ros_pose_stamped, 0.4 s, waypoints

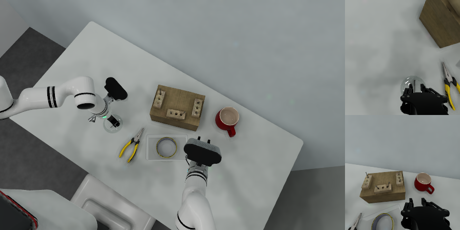R 436 -254 181, 66 12 -74, 18 -98 -1, 29. L 365 109 41, 4 -1 -100, -33 -94 0, 27. Camera 258 -222 986, 25 13 -96, 49 -87 1
right_pose: {position: {x: 0.4360, y: -0.2543, z: 0.1808}, orientation: {x: -0.930, y: -0.082, z: -0.356, w: 0.035}}
right_gripper: {position: 0.0287}
left_pose: {position: {x: 0.3646, y: 0.1088, z: 0.0410}, orientation: {x: 0.986, y: -0.168, z: 0.020, w: 0.004}}
left_gripper: {position: 0.0273}

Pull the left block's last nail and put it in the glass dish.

right_pose: {position: {x: 0.4360, y: -0.2541, z: 0.1808}, orientation: {x: -0.930, y: -0.082, z: -0.356, w: 0.035}}
right_gripper: {position: 0.0290}
left_pose: {position: {x: 0.4085, y: 0.0784, z: 0.1530}, orientation: {x: 0.957, y: -0.189, z: 0.213, w: 0.049}}
left_gripper: {position: 0.0328}
